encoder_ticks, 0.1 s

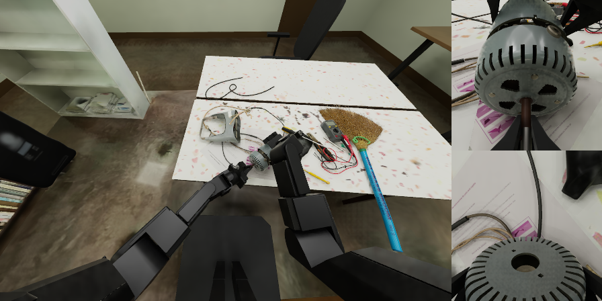R joints -11 0 9 -91 -19 -59 64, 542 -199 79, 43 -1 -90, -71 -62 -33, 90. L joints 3 -6 -37 72 0 -18 6, 464 -84 44, 57 -79 -23, -81 -59 0, 8. Torso joints 40. Base. Camera 216 29 620, 51 0 -86, 1 -100 1
1927,2046,2155,1007,1831,1379,2777,90,2084,1984,1625,2872,2051,1842,2119,8,40,0,0,2048

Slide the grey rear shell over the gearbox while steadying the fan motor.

1933,2046,2159,1004,1831,1376,2775,79,2082,1982,1625,2869,2049,1844,2115,0,40,0,0,2048
